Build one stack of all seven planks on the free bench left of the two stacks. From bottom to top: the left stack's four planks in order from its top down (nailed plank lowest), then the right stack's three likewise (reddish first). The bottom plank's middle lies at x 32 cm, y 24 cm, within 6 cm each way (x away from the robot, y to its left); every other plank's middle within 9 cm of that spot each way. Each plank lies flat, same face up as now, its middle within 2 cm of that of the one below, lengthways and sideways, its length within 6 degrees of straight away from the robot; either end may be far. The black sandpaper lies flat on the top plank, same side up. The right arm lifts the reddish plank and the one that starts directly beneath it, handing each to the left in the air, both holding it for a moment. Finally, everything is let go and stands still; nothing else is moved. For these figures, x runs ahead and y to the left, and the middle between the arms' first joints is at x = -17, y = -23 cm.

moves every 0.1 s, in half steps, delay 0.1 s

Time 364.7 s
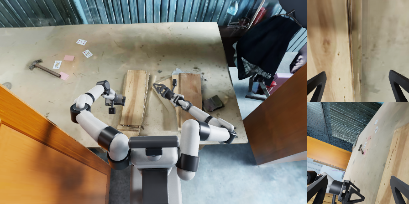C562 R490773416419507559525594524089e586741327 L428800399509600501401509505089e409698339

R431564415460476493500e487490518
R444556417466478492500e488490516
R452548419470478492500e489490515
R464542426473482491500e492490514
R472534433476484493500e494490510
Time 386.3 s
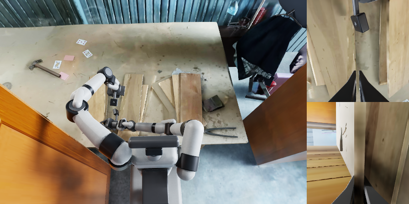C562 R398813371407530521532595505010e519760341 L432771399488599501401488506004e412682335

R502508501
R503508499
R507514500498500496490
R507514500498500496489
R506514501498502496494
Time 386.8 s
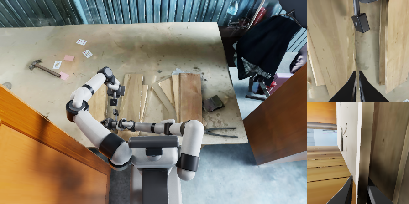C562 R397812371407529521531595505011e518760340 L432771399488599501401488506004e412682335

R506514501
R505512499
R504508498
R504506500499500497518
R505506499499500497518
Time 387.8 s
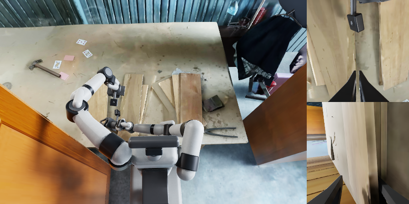C562 R400816373416544531544589491052e516761339 L432771399488599501401488506004e412682335

R488488500486520485512e470478508
R492490507488520481518
R496494514488524481512
R494492506493512492506
R493486508
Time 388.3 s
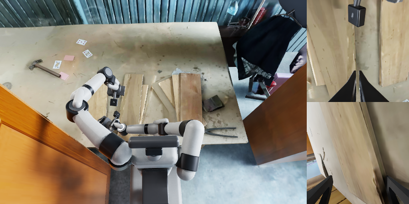C562 R398816372429559538552580471075e509756340 L432771399488599501401488506004e412682335

R494494506
R489500496
R483498497
R482498495
R500490496
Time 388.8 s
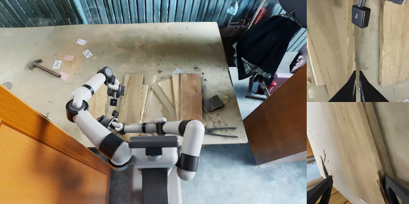C562 R396815374430560539552580470075e508755341 L432771399488599501401488506004e412682335

R518484497
R541464493508498509500
R564462497513500517500
R603486501512494516500
R632502511510490510500
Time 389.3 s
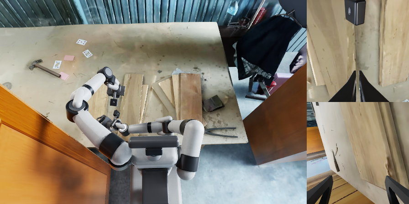C562 R404804370421547539541588476075e522755343 L432771399488599501401488506004e412683335

R654512521509488505500 L489538498500500493500
R655510524507488504500 L480576498501500487500
R655506524506488506500e647466485 L465622493499498481500
R655506522506488506500e638460473 L460644489497496477500
R656508518506488506496 L466642492496496479500
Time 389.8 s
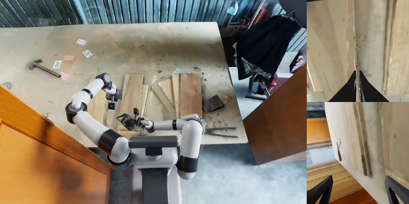C562 R440804374413539531535592485075e556749343 L427791400500600501400500506004e408693337

R655508515504486505500 L469634489497498482500
R632510518505488503500 L489604496500500488500
R610510522505492503500e563466467 L504582498500500493500
R561520507e532500472 L510558503
R522528499 L507542508
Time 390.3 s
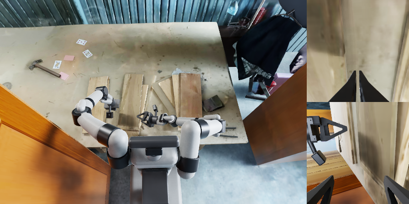C562 R469806379410534526533594491071e576739337 L421816397508600499400508504004e407710340

R502522485 L506522506
R498508492 L505508503
L504500505
L503498506
L501498505
L503498506
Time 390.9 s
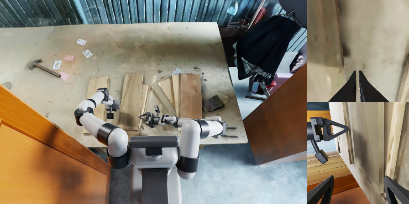C562 R469809377410535525533594490071e576740336 L422819398509600499400509504004e408713341

L501498505
hold
hold
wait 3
R495510501 L504506500
R487522502 L507510500
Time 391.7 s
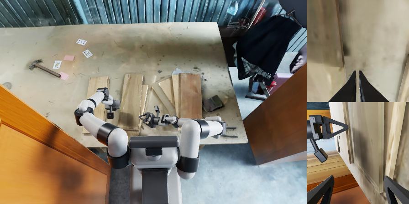C562 R469810377409535524533594491071e576741336 L422818399509600500400509504004e409713342

R490526501 L513518498
R495522501 L513520498
R500516504 L515518497
R500510504e499518490 L517514498
R500502504e502514489 L527508497
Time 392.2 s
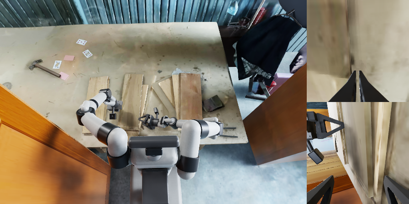C562 R468816376409534524533594491071e574745336 L426822399509600501401509505004e410715343

L535504495
L541502493
L545502494
L544500495
L545500494
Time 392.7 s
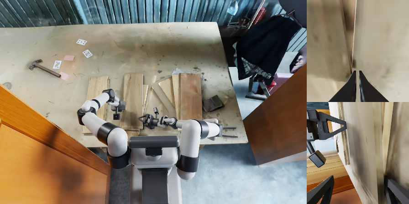C562 R467816376409534524533594491071e574746335 L432823398507600501400507503004e410716343

L543500493
L548498493499504495500
R500496500502500504489 L529486494498504496500
R498494499506500506489 L510474494
R500494500507500508478 L498432496497502501500
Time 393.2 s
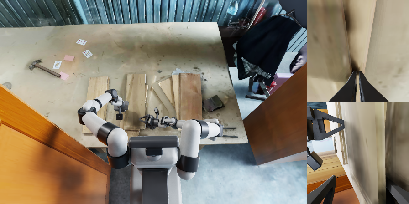C562 R468816376409534524533594492060e574746334 L436821398507600501400507504004e410712343

R504496500508500509484 L490398497499500506500
R511500502508502509476 L487364506502500513500
R514504504509502508484 L479350509502500520500
R516506504508502507479 L481346505501502519500
R517506507507502504487 L485346505502502517500
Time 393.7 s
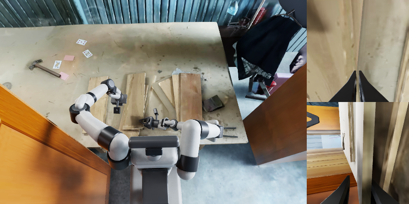C562 R467814374406524524524597498023e574747333 L434794399498600500400498505004e409697339

R513504505505502503488 L485372503502502517500
R510504506503502502494 L488394500501502514500
R510504506502502501489 L493444496499500506500
R509502508503502499490 L493484496
R508486509504502498490 L494504494
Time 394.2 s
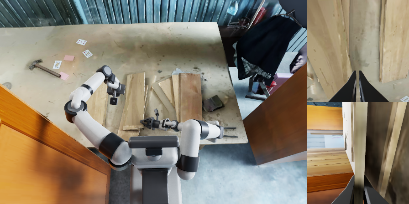C562 R468814374405521525522598500010e575747332 L432768400488599503401488506004e411682334

R508472509505502496490 L497504494
R502452508507502495490 L497504494
R496438516509502496490 L498504492
R467444518508502498490 L497504494
R439458514507500500490
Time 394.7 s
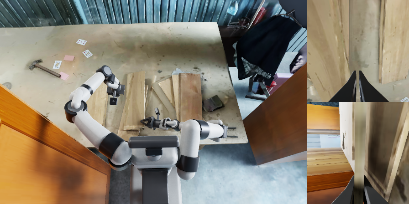C562 R468807374407526526528596502010e576745333 L432769399488599501401488506004e411682334

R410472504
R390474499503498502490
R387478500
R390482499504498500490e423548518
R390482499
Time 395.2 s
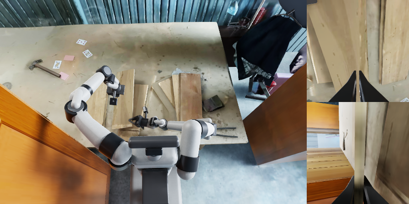C562 R444804372407528524530595504010e563752338 L432769399488599501401488506004e411682334

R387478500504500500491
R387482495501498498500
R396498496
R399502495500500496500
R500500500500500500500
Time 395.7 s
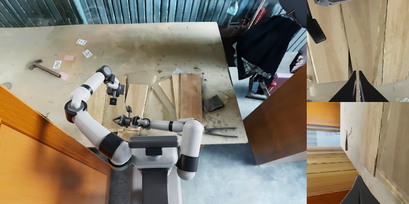C562 R417800372407528523530595506000e545759341 L432769399488599501401488506004e411682334

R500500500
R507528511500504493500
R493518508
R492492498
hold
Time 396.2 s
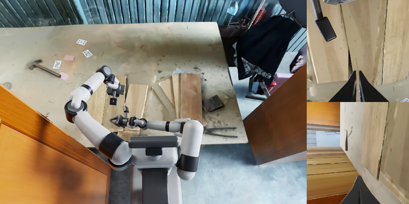C562 R417800371407527523529595506000e541760341 L432769399488599501401488506004e411682334

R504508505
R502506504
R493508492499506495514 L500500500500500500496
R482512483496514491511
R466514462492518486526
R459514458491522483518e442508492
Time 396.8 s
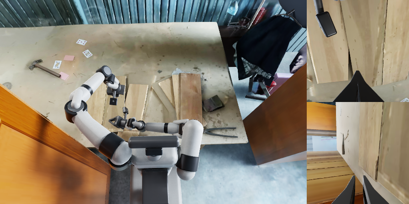C562 R415802370410533530535594502014e537761341 L432769399488599501401488506000e411682334

R457512459491524483527e431496500
R457512462491526483519
R458508469492526486527
R456504468495522485519
R467508486495520488516
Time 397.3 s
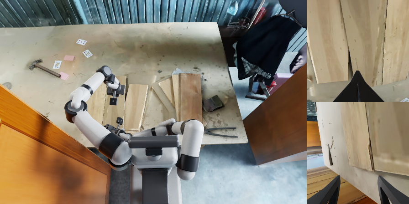C562 R405808358428551546549585482062e519758341 L432769399488599501401488506000e411682334

R474512490498510492508
R487524502498506496500
R497536501
R503532506
R499520509e503516488
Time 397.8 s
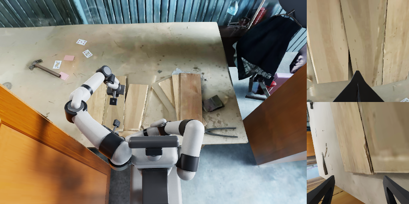C562 R402812358432555549551583479069e510756340 L432769399488599501401488506000e411682334

R499508513e505514491
R505508519
R517512514
R522508517
R525506517
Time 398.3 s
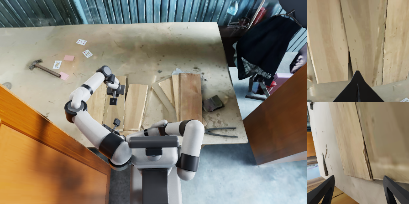C562 R402813361432554549550584478069e511757339 L432769399488599501401488506000e411682334

R525504517
R526504515
R526504515
R527504518
R527506518
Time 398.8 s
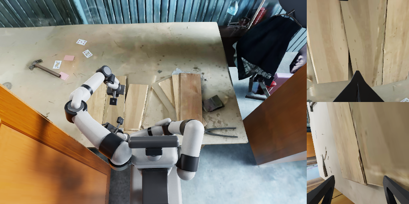C562 R407813363432554549551584479069e516757341 L432769399488599501401488506000e411682334

R527506518
R526506519
R526506519
R527506520
R524506518
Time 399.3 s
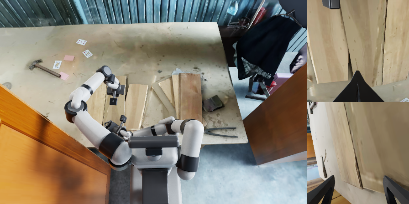C562 R413813367431554549551583479069e521756343 L432769399488599501401488506000e411682334

R522506517
R516502504
R511500493
R512478486
R517456487
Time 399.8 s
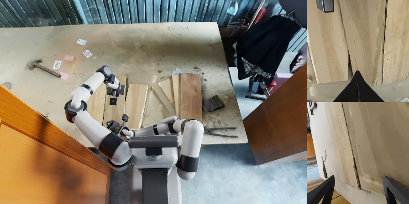C562 R415811366431554548550584478069e527754345 L432769399488599501401488506000e410683334

R548458516502492504500 L480528495500496496514
R577472542500482507500 L458556489501490491505
R618498575499476509500 L428592482501484487500
R637508588500470512500 L420608479500482484500
R643508589500468512500e632452488 L416616477500482484506
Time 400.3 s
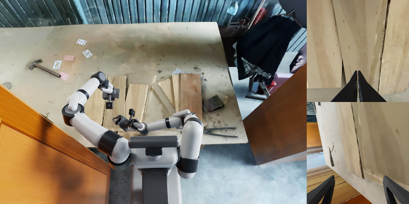C562 R433804374418547533546588487069e546745349 L420784396497600500400497497001e406690332

R641506588500470512500e606462480 L413616478503480483507
R635504578499468513500 L425604482502484485506
R639516571497466512500 L437596485500486488505
R620506576500472512500e516482504 L469580494501494494505
R600504571501478510500e494498510 L496568500502500497505
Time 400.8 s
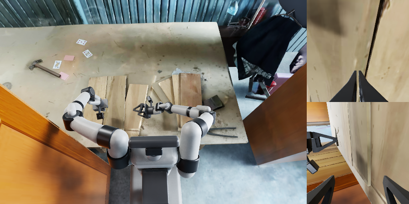C562 R467805395407537507537593498069e563736349 L402810391508600501402508483004e401705333

R550520526499488506500 L509550508
R511536493497494501500 L506538513
R485512487 L501518510
R491502495 L502504508
L501496510
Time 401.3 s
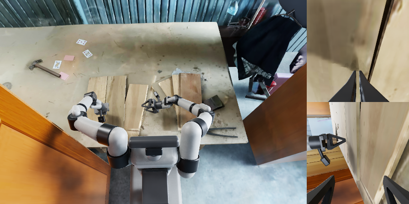C562 R473809399406535502535594500069e562737350 L403819391509600500402509484004e402712335

L501496510
L501496510
L501494510
L500496507
L501498505
hold
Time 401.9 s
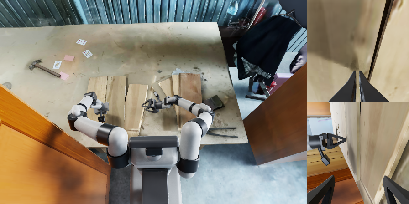C562 R473809399406535502535594500069e562737350 L403819392509600501402509484004e402711335

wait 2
L501488491
L501478482
L499474462501506510500
L492478449502512520500
L500486440502518524500
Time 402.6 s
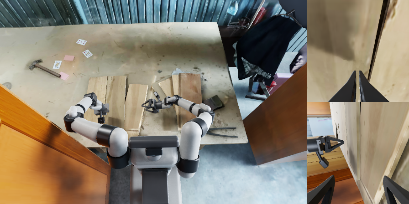C562 R473809399406535502535594500069e562737350 L404815386503600502400503491004e399706330

L497492441505522531500
L498496439505526535500
L495496440505526535500
L496494442505526535500
L497494441505526535500
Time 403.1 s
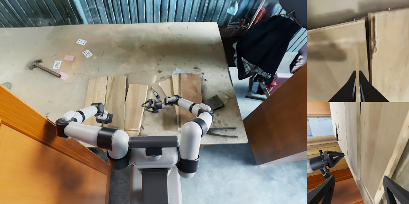C562 R473809399406535502535594500069e562737350 L405815371475596509404474513004e396698321

L500494440506526534500
L500494440506526534500
L499496442505526535500
L502498441504526533500
L502508457503518523500
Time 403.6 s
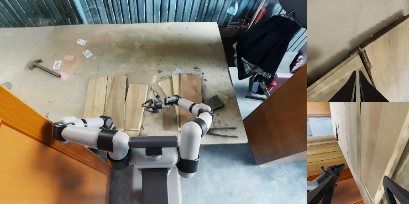C562 R473809399406535502535594500069e562737350 L405814356451584523422446532004e396696318

L501518470503512515500
L501532491501506510500
L501546487
L496538495
L495526504
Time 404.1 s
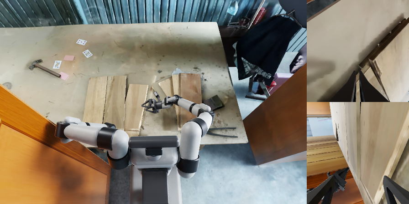C562 R473809399406535502535594500069e562737350 L406821353447581526428441536004e396701320

L497516512
L497510512
L499506513
L500504512
L507502511
